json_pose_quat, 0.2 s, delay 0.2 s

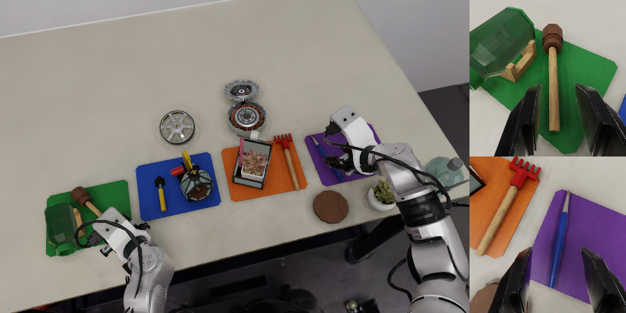R 379 -231 66, 59 22 -78, 41 -91 5, 47. L 332 268 41, 72 56 -41, 61 -79 1, 30. Camera 68 60 712, 47 -10 -88, -20 -98 0
{"right": {"position": [0.379, -0.231, 0.066], "rotation": [0.048, -0.920, -0.205, -0.329], "gripper": 0.047}, "left": {"position": [0.332, 0.268, 0.041], "rotation": [0.172, -0.795, -0.274, -0.514], "gripper": 0.030}}

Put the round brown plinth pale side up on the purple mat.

{"right": {"position": [0.359, -0.232, 0.063], "rotation": [0.032, -0.937, -0.298, -0.178], "gripper": 0.068}, "left": {"position": [0.333, 0.268, 0.041], "rotation": [0.172, -0.794, -0.274, -0.514]}}
